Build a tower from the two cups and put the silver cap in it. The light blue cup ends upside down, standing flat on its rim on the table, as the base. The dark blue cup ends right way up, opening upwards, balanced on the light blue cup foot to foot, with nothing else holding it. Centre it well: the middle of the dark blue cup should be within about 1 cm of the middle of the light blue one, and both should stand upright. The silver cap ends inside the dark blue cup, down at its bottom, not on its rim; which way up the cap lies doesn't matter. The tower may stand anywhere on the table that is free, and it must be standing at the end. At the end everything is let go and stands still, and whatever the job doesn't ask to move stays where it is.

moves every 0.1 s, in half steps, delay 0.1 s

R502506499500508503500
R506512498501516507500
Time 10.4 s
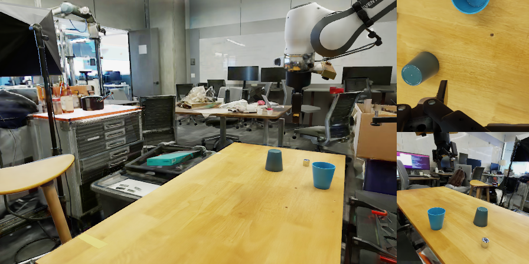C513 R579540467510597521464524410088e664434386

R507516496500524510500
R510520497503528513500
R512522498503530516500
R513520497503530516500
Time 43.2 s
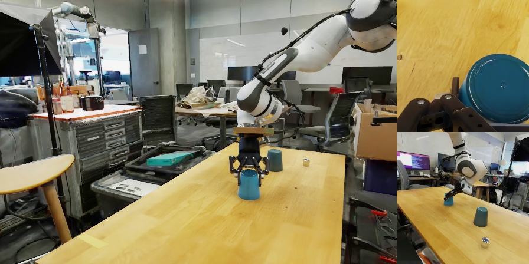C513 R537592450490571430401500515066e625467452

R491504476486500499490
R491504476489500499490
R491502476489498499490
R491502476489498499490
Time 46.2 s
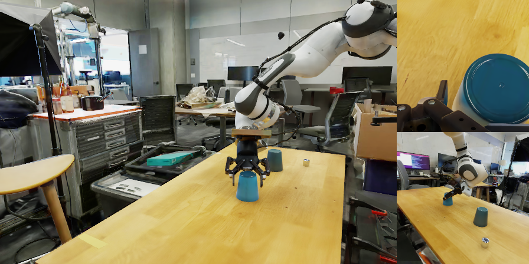C513 R535593448489566426401501515088e624470455

R512468527
R517436556
R533414584500506497500
R544402604499510498500
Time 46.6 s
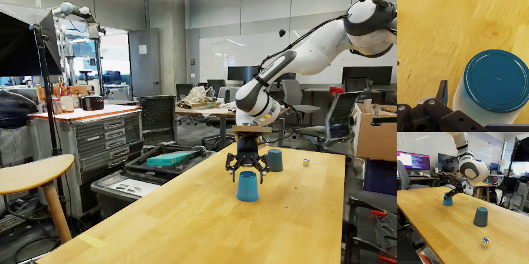C513 R536589452488567427401501516088e626469454

R554416601499514498500
R558436587497516500500
R557450572496518501500
R537470542494514499500
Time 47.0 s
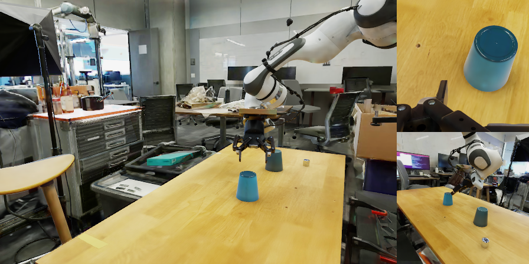C513 R544578468483569429403501524088e633463453

R539476541494514499500
R542480545494516499500
R551480556496520501500
R543482543496514501500
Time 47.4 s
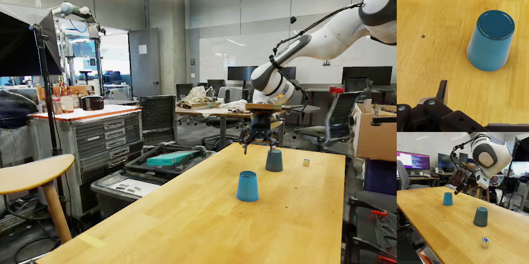C513 R550575477477569431405501533088e637461453

R547484544496516501500
R549488548496516501500
R554490557496518501500
R543492543496514501500e507494496
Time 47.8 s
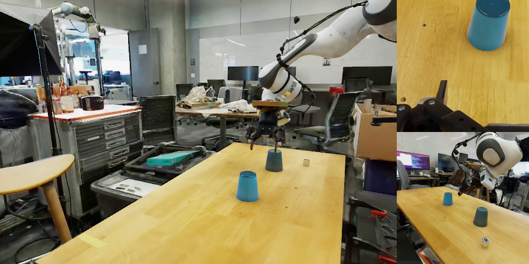C513 R557574485471569434409501542088e641460453

R544490547495516504500e509496498
R545490551495516504500
R551490562498516504500
R538488549497510505500
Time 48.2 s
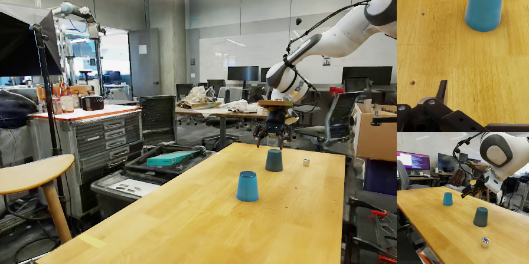C513 R565574494465569437414503551088e644460453

R539490554498512507500
R541492559498514507500
R547494567498516507500
R536496553498512507500
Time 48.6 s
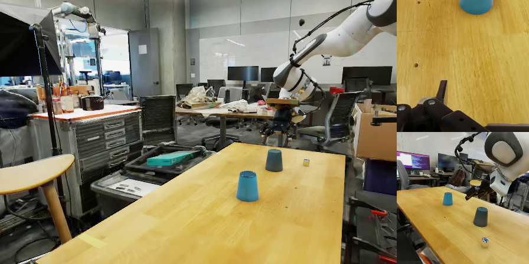C513 R572573502459570441419502559088e647460453

R536502556498514507500
R537508560496514508500
R537512568498516507500
R530514558496512508500
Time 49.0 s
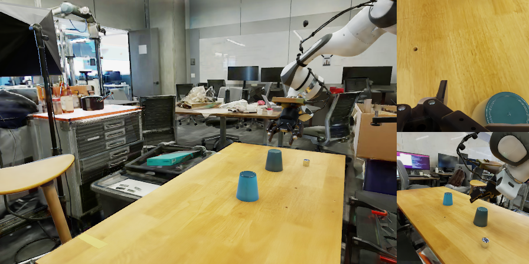C513 R580573511454571446425502566088e650460454

R523516553495512507500
R517518549495510507500
R513518544495508507500
R510518541495508507500
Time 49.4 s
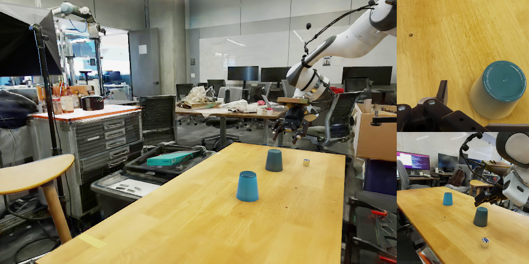C513 R585574518450571450430501571088e653462455

R508516535495508507500
R504514530497506505500
R503514529497506505500
R502512527497504505500
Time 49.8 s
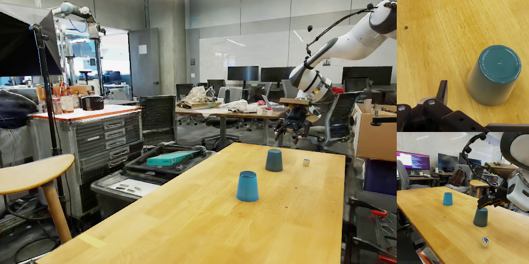C513 R588575521448570452432501574088e654463457

R502514527495504504500
R502514527495506504500
R499514521495504504500
R496512517497502505500
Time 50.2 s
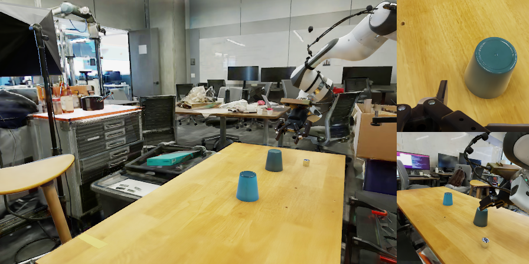C513 R590576524447571453434501575088e655464457

R495512512497500505500
R493510511497500505500
R493510511497500505500
R493510511497500505500
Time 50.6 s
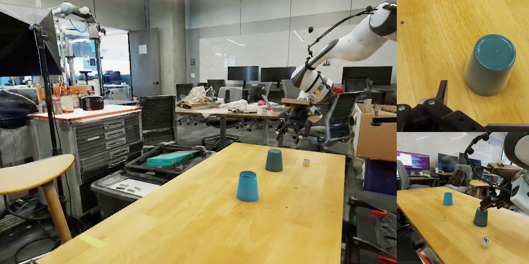C513 R590576525446570453435501576088e655465458

R494510508
R495508504
R496504501
hold
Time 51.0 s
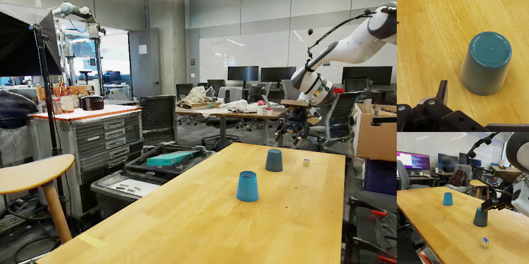C513 R589577526445569453436501576088e655467459

R499496498
R499496498
R500496497
R502498496
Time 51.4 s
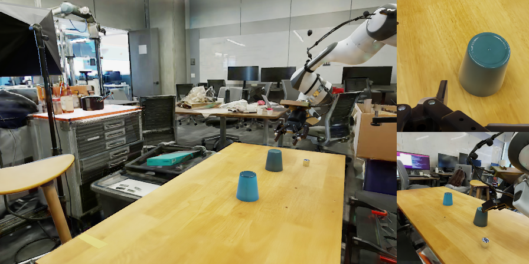C513 R589577526445568452435501576088e655468460

R502498496
R505498496
R503498497
R502498496
R502498496
R502498496
R485518481
R471540467
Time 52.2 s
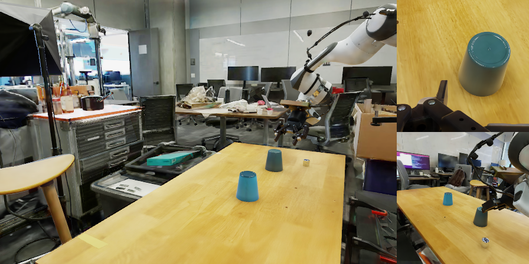C513 R589577526445568452434500576088e654468460

R469542466
R465550467
R464550472
R467550478
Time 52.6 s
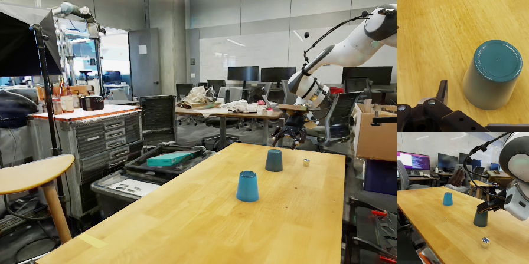C513 R585582521446568450434502575088e653468460

R473540486
R476536489
R476534493
R478534495
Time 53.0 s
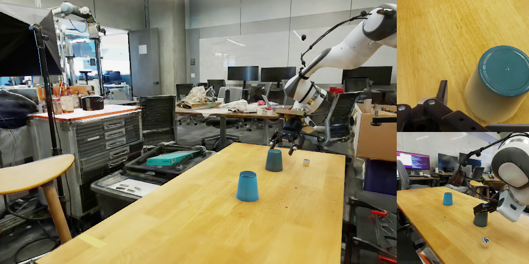C513 R582586517446568450434502575088e651468460

R478532495
R476530496
R477530498
R476528499
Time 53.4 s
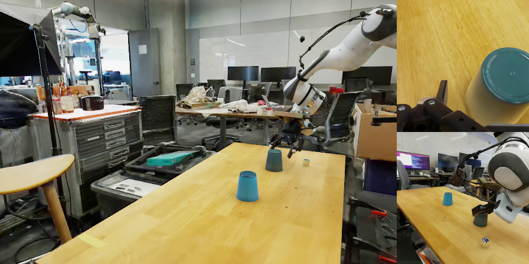C513 R580589515446568450434502575088e650468460

R477528498
R480524501
R484520503
R485516504
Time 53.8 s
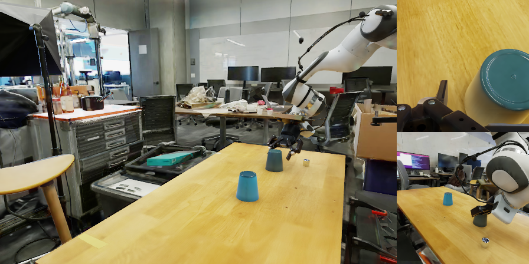C513 R579590514446568450434502575088e650469461

R487516506
R487514506
R487514506
R488512505
R493508504
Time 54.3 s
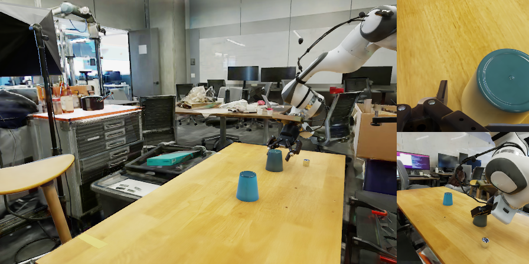C513 R577592515446569452434501575088e650469461

R498504504
hold
R503496503
R503496503
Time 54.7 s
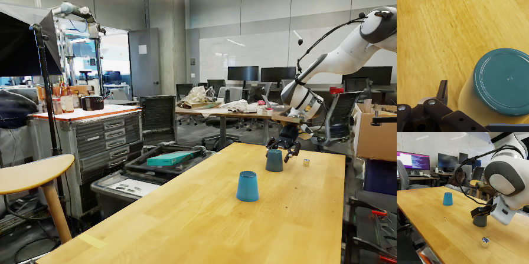C513 R577593515445569452435500576088e650470461

hold
hold
hold
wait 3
R502500499499500498460
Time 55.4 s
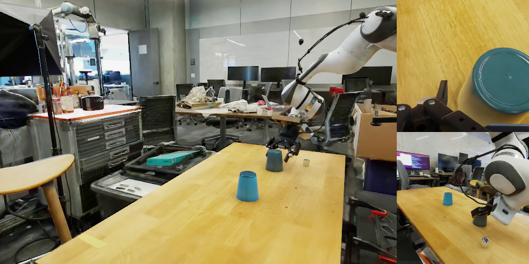C513 R577592515445568452435500576088e650470461

R502500499499500498460
R502500499499500498460
R502500499499500498460
R502500499499500498460
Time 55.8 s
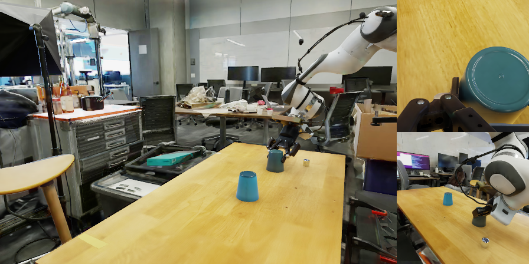C513 R577592515445568452435500576067e650470461

R502500499499500498460
R502500499499500498460
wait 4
R503480500510500487490
R503460500521498475490
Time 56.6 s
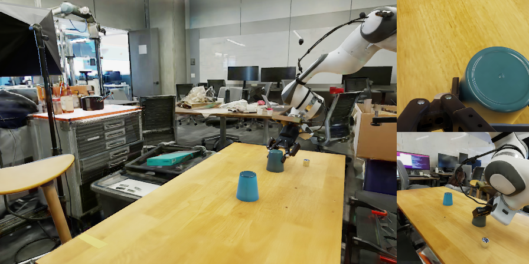C513 R577592515445569452435500576067e650469461

R506456501530498465490
R507456496538498458490
R512468490541498456490
R520482486543498455490
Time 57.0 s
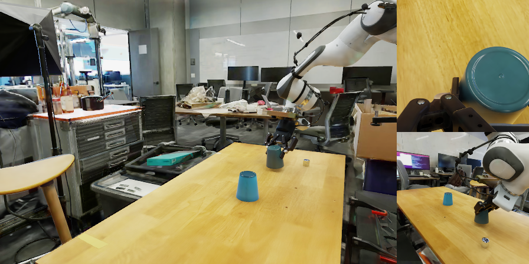C513 R576588517457581460434501575067e646463456

R525494487541500456490
R528498487541500456490
R528500490541500459490
R526498491542498460490
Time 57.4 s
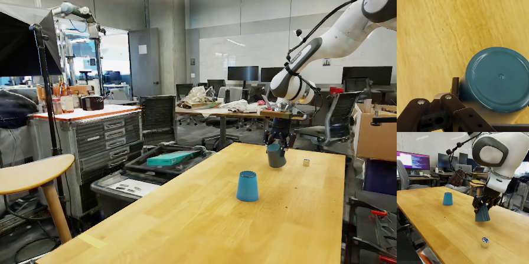C513 R578588517478595476433503574067e638455447

R522496492541498461490
R521494491542498463490
R518492490540498464490
R515492490540496464490
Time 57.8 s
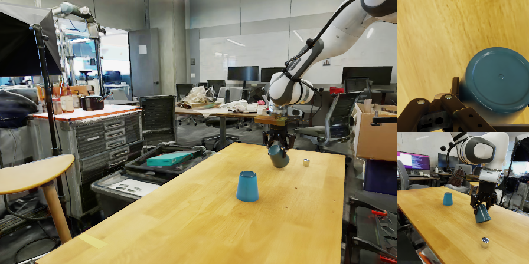C513 R580589517500600495432503573066e632452440

R514492491540496464490
R511492491540496467490
R509494492539496468490
R510494490539496468490
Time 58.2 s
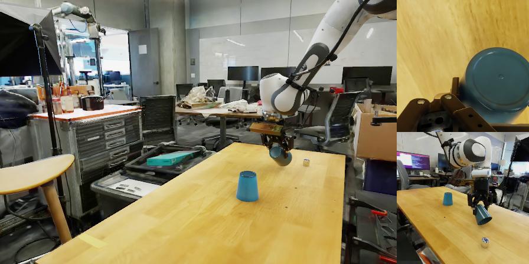C513 R582589517523596518432503573066e625451434

R510496490537496467490
R511496488536496465490
R510502490535496464490
R509506492535494464490
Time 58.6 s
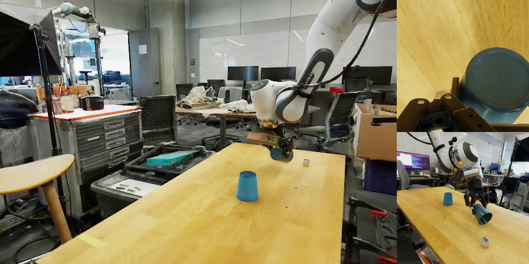C513 R584587517539584536431501572066e618452430

R507520496532496466490
R504532499529496469490
R500530503521496478490e441538491
R497532505513496484490e449536495
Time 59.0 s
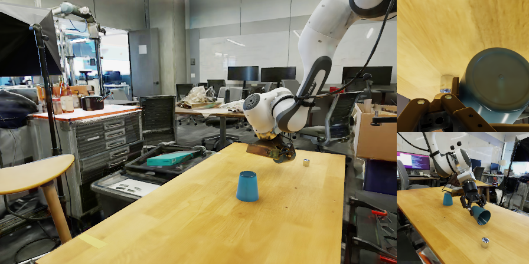C513 R586588515550572548431500572066e612454428

R495528507510496490490
R495526507508496491490
R495526504505496491490
R494526502504498492490
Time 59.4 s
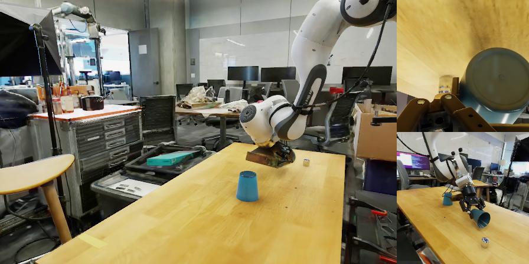C513 R586592516554566553430500572066e606459427

R494528502504498492490
R494526502504496492490
R494520499502496493490
R494516499
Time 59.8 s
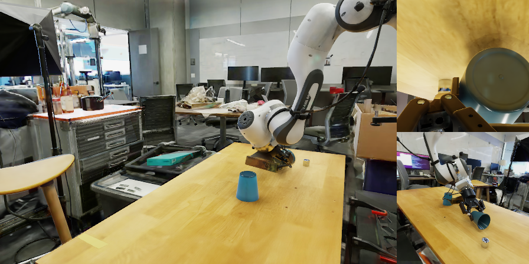C513 R586594516556563554431500572066e604461428

R494510499
R494508499
R496506498
R496508495
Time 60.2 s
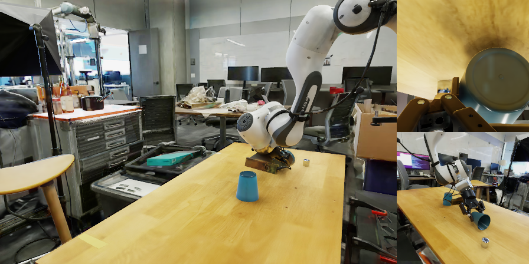C513 R586595516556562554430500572066e602462428

R497508497
R497506497
hold
hold
hold
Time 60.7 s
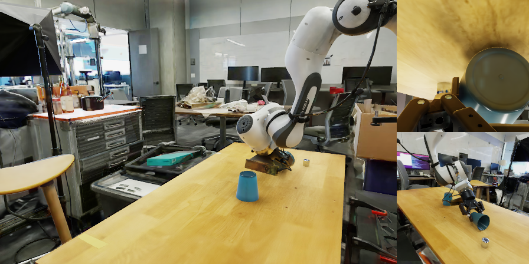C513 R585596516556562555430501571066e602463428

hold
R500500500498500501522
R500500500498500501522
R500500500498498501522
R500500500498498501515
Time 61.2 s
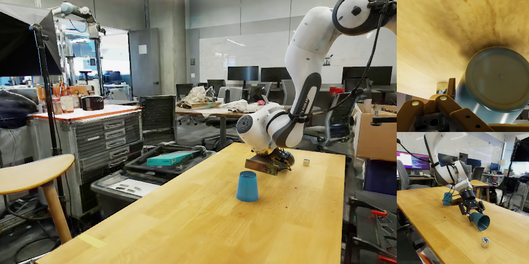C513 R585596516556562555430501571077e602463428

R499500498498500501506
R499502498
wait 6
R502498499489500512500
R500496500477500522500
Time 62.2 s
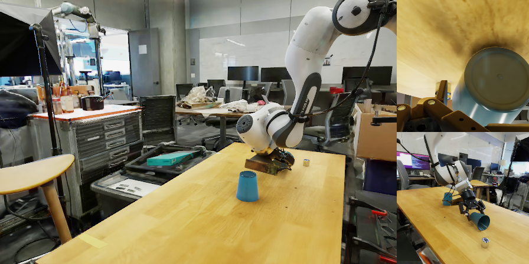C513 R585596516555563555429501571088e603462429

R503490500469502531500
R509480498462502536500
R511476491462502539500
R509478482462502539500
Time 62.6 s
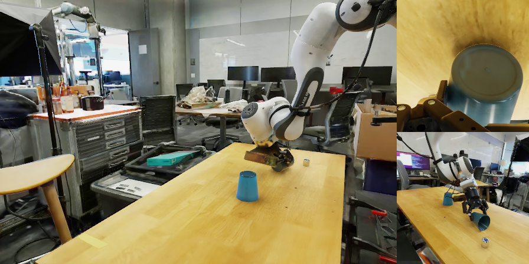C513 R584597519546577545429501571088e608459431

R507482476461500537500
R506486472461500537500
R504492473461500537500
R504494473461500537500
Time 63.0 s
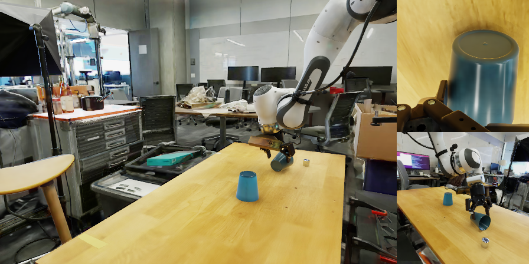C513 R584594520527593526429501571088e620454435

R504496473462500536500
R504498473462500536500
R503498475462500536500
R500498474462500536500
